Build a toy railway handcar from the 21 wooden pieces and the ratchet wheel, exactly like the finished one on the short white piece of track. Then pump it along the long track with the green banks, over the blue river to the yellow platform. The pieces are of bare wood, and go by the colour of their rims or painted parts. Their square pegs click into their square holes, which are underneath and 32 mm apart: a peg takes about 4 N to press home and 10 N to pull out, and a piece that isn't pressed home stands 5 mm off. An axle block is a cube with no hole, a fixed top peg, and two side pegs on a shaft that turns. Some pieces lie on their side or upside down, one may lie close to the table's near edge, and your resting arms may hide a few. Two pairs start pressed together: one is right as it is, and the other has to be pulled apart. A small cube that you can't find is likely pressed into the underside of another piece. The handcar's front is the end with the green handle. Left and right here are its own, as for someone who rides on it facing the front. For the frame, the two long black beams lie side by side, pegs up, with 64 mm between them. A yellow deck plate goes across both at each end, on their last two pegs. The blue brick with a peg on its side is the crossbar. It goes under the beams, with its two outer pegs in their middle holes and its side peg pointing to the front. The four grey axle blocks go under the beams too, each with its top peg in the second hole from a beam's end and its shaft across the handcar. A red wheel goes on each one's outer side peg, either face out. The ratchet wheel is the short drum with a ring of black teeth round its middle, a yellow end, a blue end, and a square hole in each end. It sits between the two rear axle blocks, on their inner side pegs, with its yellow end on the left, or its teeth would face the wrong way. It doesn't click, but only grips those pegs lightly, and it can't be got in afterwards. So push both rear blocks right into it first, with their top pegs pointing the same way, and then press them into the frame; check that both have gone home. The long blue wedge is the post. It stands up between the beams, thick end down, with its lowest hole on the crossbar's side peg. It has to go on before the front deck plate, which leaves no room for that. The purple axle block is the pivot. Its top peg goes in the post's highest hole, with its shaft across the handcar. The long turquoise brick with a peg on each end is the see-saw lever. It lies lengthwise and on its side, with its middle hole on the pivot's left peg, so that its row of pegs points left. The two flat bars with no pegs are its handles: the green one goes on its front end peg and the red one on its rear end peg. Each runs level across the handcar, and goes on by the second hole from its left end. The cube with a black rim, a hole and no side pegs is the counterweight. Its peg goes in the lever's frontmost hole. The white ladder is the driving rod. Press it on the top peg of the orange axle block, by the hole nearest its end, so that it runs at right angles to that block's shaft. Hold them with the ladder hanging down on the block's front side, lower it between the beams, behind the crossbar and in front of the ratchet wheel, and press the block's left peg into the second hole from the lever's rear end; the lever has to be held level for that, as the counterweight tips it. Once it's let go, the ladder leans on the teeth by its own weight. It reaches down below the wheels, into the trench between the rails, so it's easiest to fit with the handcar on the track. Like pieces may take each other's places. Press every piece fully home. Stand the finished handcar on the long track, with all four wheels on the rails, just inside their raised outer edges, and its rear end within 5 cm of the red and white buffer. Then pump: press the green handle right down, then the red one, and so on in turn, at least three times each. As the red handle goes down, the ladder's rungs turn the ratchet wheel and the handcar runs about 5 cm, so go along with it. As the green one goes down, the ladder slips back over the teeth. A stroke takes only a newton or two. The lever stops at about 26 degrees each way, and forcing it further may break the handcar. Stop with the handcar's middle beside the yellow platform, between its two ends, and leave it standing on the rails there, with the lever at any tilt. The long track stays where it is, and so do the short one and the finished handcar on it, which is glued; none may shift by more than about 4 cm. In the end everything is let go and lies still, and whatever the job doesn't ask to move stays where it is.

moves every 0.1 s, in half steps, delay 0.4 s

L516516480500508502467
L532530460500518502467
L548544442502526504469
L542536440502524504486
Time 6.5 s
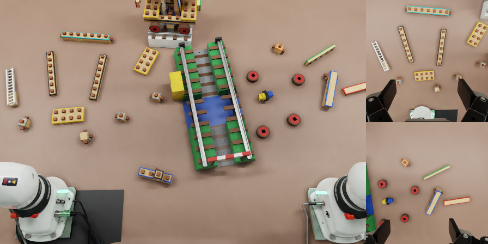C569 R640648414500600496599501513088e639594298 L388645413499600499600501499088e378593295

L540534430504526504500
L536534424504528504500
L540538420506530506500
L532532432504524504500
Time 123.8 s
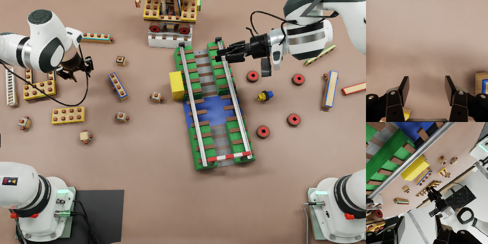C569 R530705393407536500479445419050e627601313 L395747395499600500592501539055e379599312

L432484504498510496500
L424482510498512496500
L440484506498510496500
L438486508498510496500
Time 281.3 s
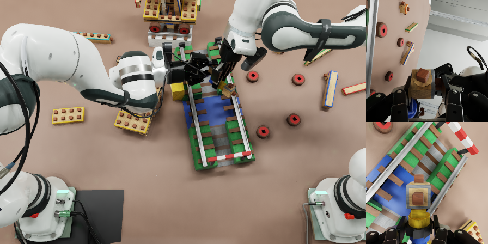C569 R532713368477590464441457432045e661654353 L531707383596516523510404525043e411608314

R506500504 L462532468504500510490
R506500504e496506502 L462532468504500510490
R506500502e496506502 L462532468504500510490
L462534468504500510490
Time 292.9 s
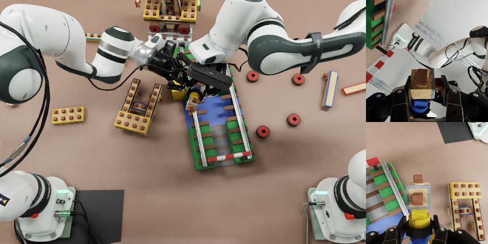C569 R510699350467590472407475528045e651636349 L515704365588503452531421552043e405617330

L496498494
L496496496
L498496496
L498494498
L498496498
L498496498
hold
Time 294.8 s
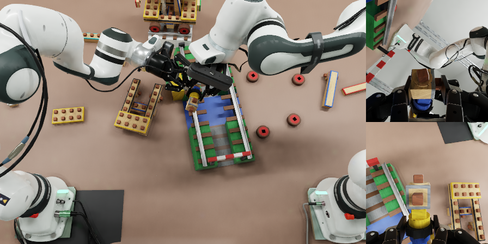C569 R510699350467590472407475528045e651636349 L513705365588503453531420552043e404616329

L490504494
L490504494
L490504494
L492502494
L494500494
L498498494
L500498496
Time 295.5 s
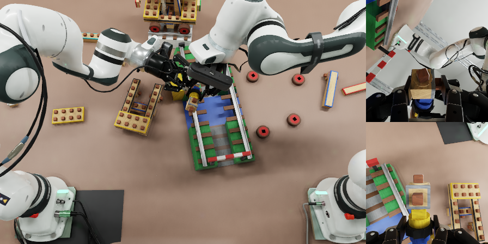C569 R510699350467590472408475528045e651636349 L512705365588503453531421552043e404616329

L502498496
L502498496
L504498498
L504496498
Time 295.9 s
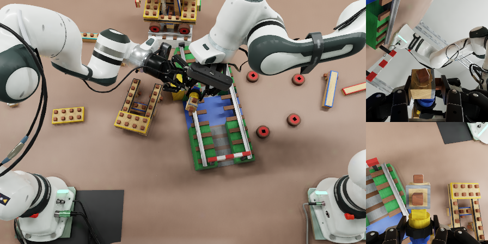C569 R510699350467590472407475528045e651636349 L511706365588503453531421553043e404616330

L504496498
L504496498
L504496498
L504498498
L504502502
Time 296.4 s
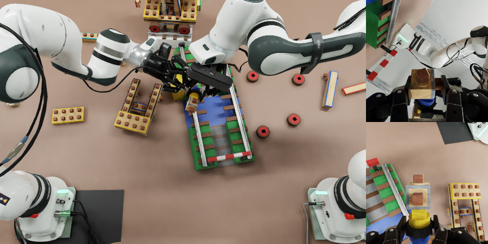C569 R510699350467590472407475528045e651636349 L511706365588503453531420552043e404616330

L502506508
L504508512
L504510516
L510508516504510496490
L516504516508518490490
L520502514512526486490
L524500514514528482490
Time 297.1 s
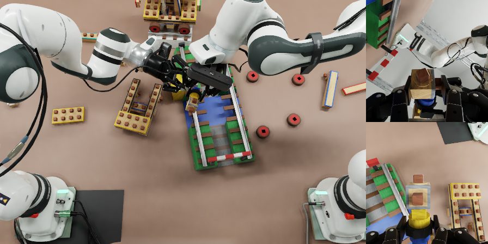C569 R510699350467590472407475528045e651636349 L511706365588504452532420551043e404616330

L528498512514528482490
L530498512512528482490
L530498510510524484490
L530500510508520484490
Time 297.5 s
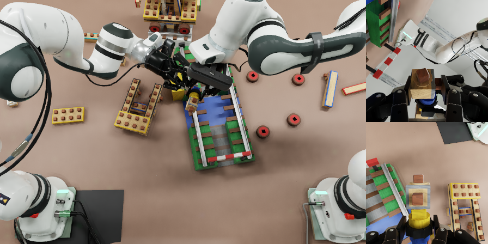C569 R510699350467590472407475528045e651636349 L511705365583505444534417544043e405619332

L526504510506512488490
L522508508502506492490
L518510508500502494490
L516508508
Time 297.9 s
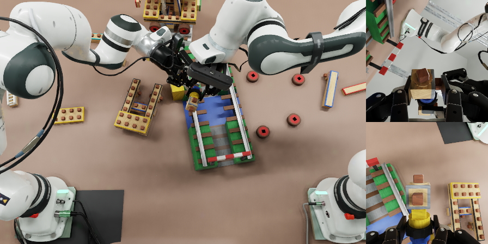C569 R510699350467590472407475528045e651636349 L513703365575504434534412533043e407625336

L514508508
L514508506
L514510506
R498496498 L512510506
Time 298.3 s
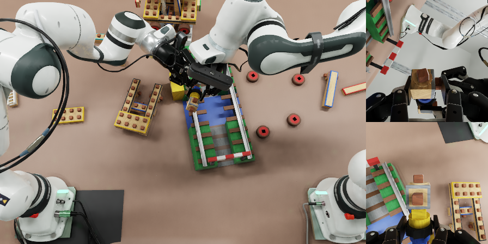C569 R510700350467590472407475528045e651636349 L514703365572504431533411530043e408628337

R496496498 L508508506
R496496498 L504506508
R496494496 L500504510
R496494496 L498504510
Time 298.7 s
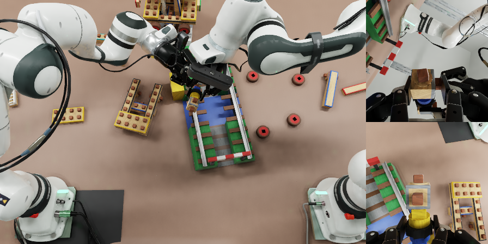C569 R510700351467590472407475528045e651636349 L515703365571503430533410530043e409629338

R496494494 L498502510
R496494494 L498502508
R496494494 L498502508
R498496492 L498502506
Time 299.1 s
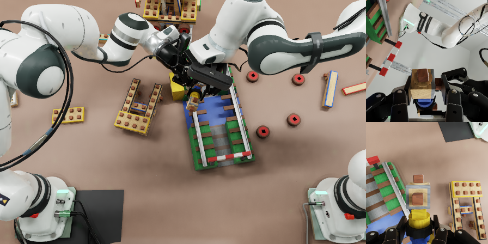C569 R511700351467590472407475528045e651636349 L516704365571501430532410530043e409630339

R500498492 L498500504
R500500492
R500502494
R502502494
R502502494
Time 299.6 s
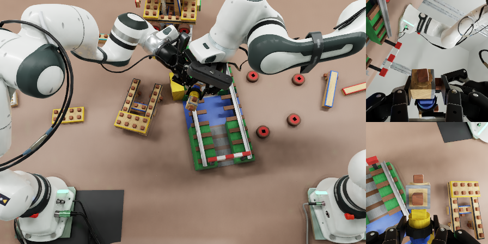C569 R510699351467590473408475528045e651636349 L516704366572501430531410531043e409630339

R502502494
R502502494 L498496498
R502502494 L498490498502502500490
R502502496 L496488498
L496488498
L496488496
L496488496
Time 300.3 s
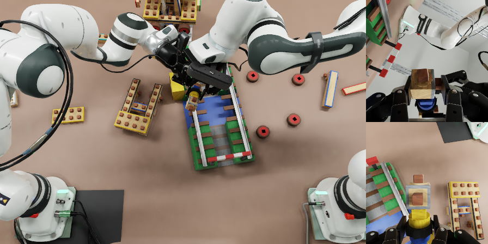C569 R510699351467590473408474528045e651636349 L516704366572501431531410531043e409630339

L496490496
L496490496
L496490496
L496492496
L496494496
L496498494
L496500494
L496502494
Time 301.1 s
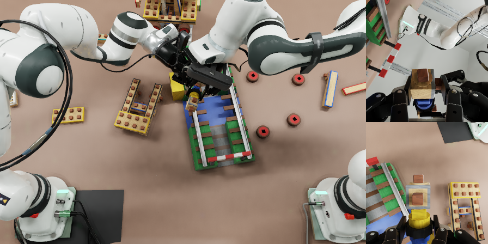C569 R510699351467590472407475528045e651636349 L516703367572502431531410530043e409630339

L496502496
L496502496
L496502498
hold
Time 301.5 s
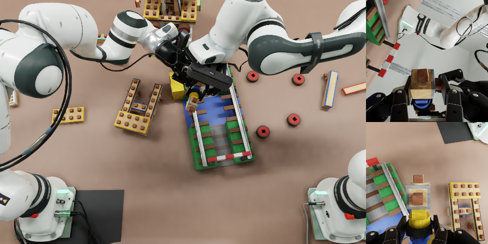C569 R510699350467590472407475528045e651636349 L516702367572502431531410530043e409629338

hold
hold
hold
hold
hold
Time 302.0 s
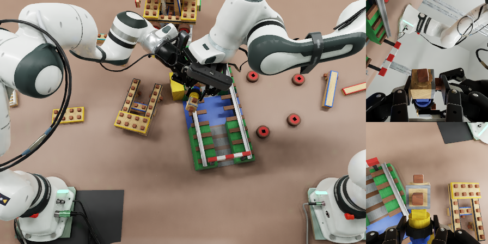C569 R510699350467590472407475528045e651636349 L516703366572502430531410530043e409629338

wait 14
L502500498
L504502496
L504502496
L504502496
L504502496
L504500498
hold
hold
hold
hold
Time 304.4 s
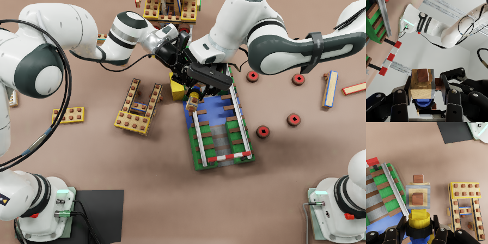C569 R510699350467590472407475528045e651636349 L516703366571502430532410530043e409629338

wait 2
L502498498
L500496492500500500490
L500496490
L500496490
L500496492
L500496494
L500496496
L500496496
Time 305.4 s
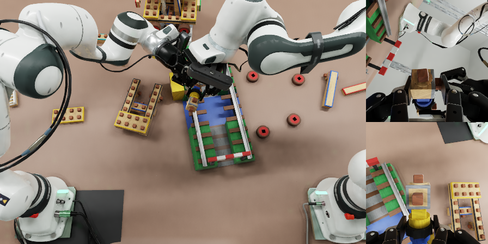C569 R510700350467590472407475528045e651636349 L516702365571502430532410530043e409629338

L500496496
L500496496
L500498496
L500498496
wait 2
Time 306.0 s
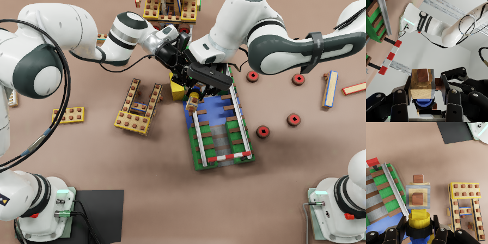C569 R510699350467590472407475528045e651636349 L516702364571502430532410530043e409628338

hold
hold
R502504512 L502496492
R504506520500502500490 L502494486500500500490
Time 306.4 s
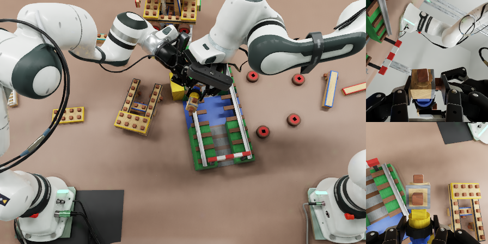C569 R510699350467590472407475528045e651636349 L516702364571503430532410529043e409628337

R504506520 L502494484
R504506524 L502492482496500500490
R506506528502504500490 L502492480494502500490
R506506532 L504492480494506498490
R506506534 L504492480494510496490
R506506534 L504490480496510496490
R506508534 L504490480498512494490
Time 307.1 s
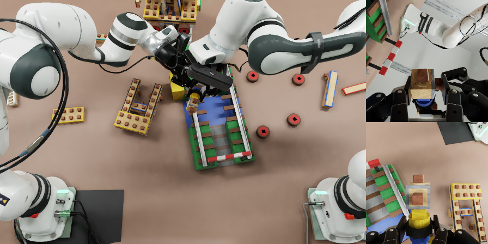C569 R510699350467590471407476528045e651636349 L516702364572503430533410529043e409627337

R506508534 L504490480500510496490
R506508534 L504490480500508496490
R506508534 L504490480500506498490
R506508534 L504492482498506498490
R498504522 L500496492
R496502514 L496496494
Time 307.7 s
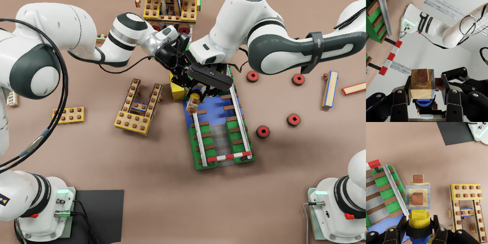C569 R510699349468590471407476529045e651636349 L516702363572503430532410529043e409627337

R494500512 L494496498498504500490
R492500508504500502490 L494498500
R492500508 L494498500
R492500508 L494498500
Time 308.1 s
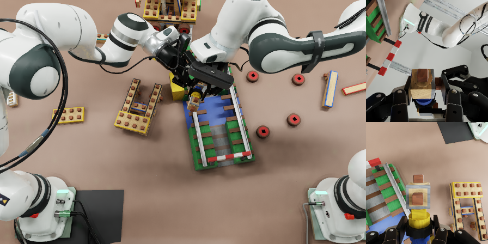C569 R511700351468590471407476529045e651636349 L516702363571503430532410529043e409627337

R492500508 L494498500
R492500508 L494498500
R492500508 L494498500
R494500508 L494498500
R494502506 L496498500
R496502506
R498502504
R500502506
R502502506
R502502506
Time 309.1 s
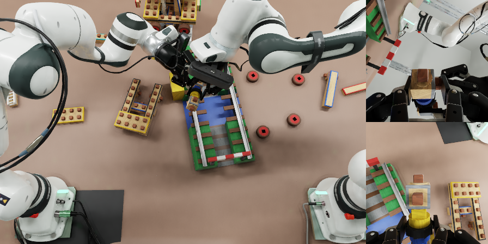C569 R510699351467590471408475529045e651636349 L516702363571503430532410529043e408627337

R502504504
R502504504
R502504504 L502502498
R502504504 L502502498
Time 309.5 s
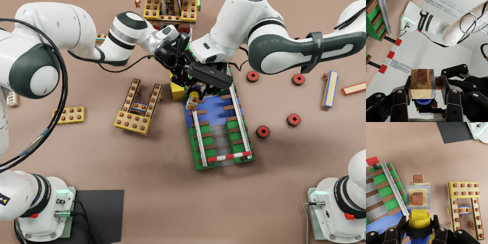C569 R510699351466590472408474528045e651636349 L515702363571503429533410529043e408627337

R502504504
R502504504
R502504504 L502502498500498500518
R502504504 L502502498500498500518
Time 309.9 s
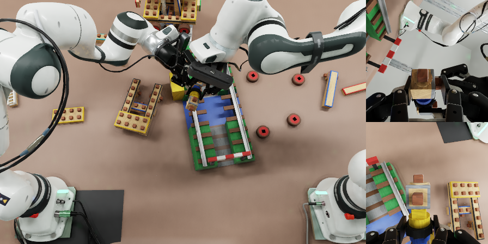C569 R510699351466590472408474528045e651636349 L515702363570502429533410529043e409628337

R502504504 L502502498500498500518
L504504502502496502512
R498494482 L502510514502494502500
R498492476 L498510520502492502500
R498492476 L496508520502492502500
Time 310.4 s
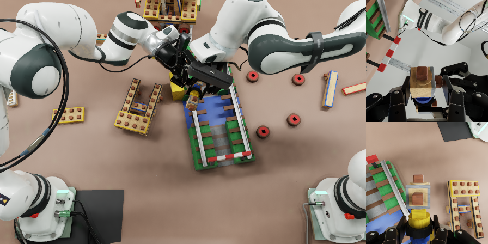C569 R510700353467590474408474529045e651636349 L515701362569501428532410529055e409628337

R498492476 L496506516502494502500
R500494478 L498500510
R502498484
R504498490
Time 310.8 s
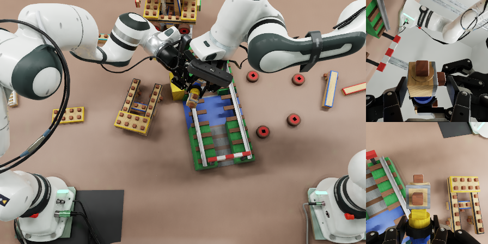C569 R511701354467591474408474529045e651636349 L516701361569502428533410529061e409628337

R504500496 L484494516
L464494536500502500500
L440486548502502504500
L418478554506504510500
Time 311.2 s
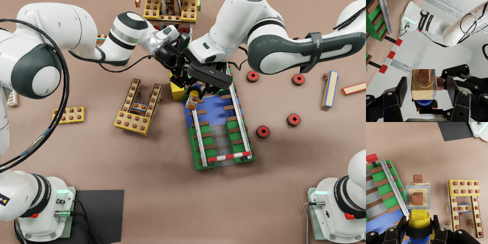C569 R510700352467590473407474528045e651636349 L515702363570503429533410529061e409628337

R510512504498514492490 L404462540512504524500
R518526504498526484490 L396448524518504534500
R530546508498542476490 L394434508522504542500
R540562514502552468490 L392430494524502544500
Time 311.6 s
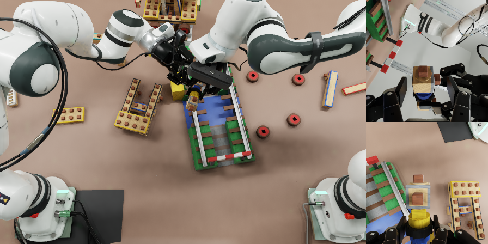C569 R510700351467590472407475528045e651636349 L511702368572504430533410529061e407627338

R550576520506564464490 L392432488524500546500
R554584526510572460490 L392440488526496546500
R558590530514578460490 L392446490526494546500
R560592534518582460490 L392450492526494546500
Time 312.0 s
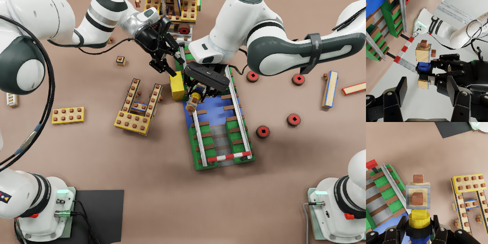C569 R512703351470592473411483541045e650635348 L497696374569519430546414522061e401619334

R556590534520582464490 L394450492526494544500
R550586534524578466490 L394448494526492544500
R540578532526572470490e432430444 L428464494518494532500
R534570530526564474490e428440448 L458480492510496520500
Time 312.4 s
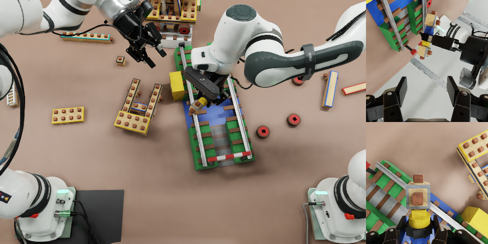C569 R521715353482596480430501571045e648627344 L481686375564542436564424513061e394606321

R520562526526546482490 L482498492506500510500
R510556522522530488490 L494512494502502508500
R500548516518514494490 L498514498502502506500
R494546514514504498490 L496510500502502506500
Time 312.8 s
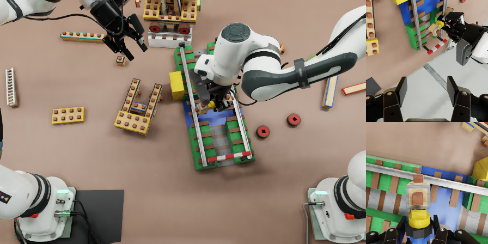C569 R530729355494599490466508594045e643619338 L467678376557560444576436508061e388599310

R490532510510500502490 L498504502
R488522508510496502490
R486512506508496504490
R484508504508494502490 L500498504
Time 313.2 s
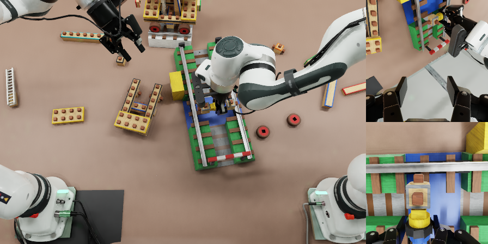C569 R533737357501600497484504599045e636616335 L466679374556562444578437508061e387598307

R484508502508494502490 L500496504
R484508502508494502490 L500496504
R486508500506496502490 L500496502
R492506498
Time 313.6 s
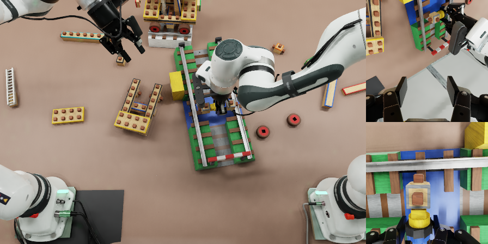C569 R534739358502600498486503599045e635616335 L466679374554563444579439507061e388598307

R496504500
hold
hold
hold
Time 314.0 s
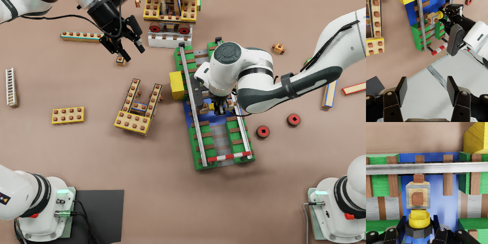C569 R532740358501600501484500599045e634616335 L466679375554563445579439507061e388598307

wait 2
R500502500498500502490
R500504500
R500510500
R500516498
R500518498
R498520494
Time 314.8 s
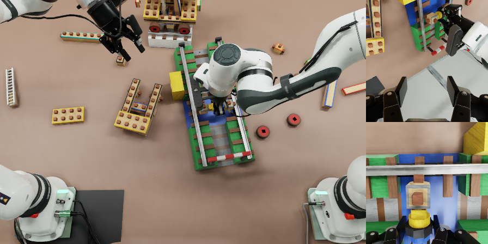C569 R532740359501600501483499599045e634616335 L466679375554563445579439507061e388598307

R496518494
R494516492
R492512492
R492510492
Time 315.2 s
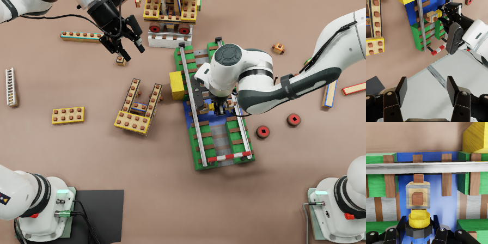C569 R533742359501600502484499599045e634616335 L466679375554563445579439507061e388598307

R490508492
R492508492
R492508492
R492508492
